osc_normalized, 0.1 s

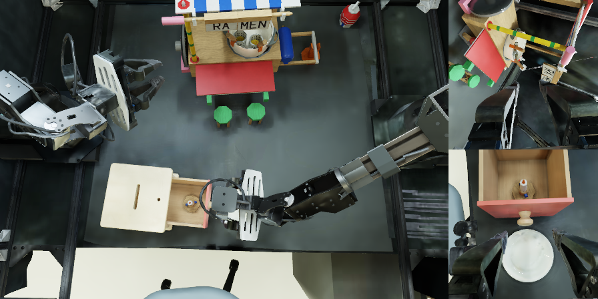R -204 32 82, 5 62 -78, 100 -8 0, 59. L 36 165 286, 72 -55 -43, 48 -5 88, 26. Camera -239 26 818, 22 1 -97, 2 -100 -1

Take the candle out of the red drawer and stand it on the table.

[0.060, -0.045, 0.032, 0.000, 0.000, 0.000, -1.00, -0.049, -0.008, -0.036, 0.020, 0.054, 0.020, 0.11]
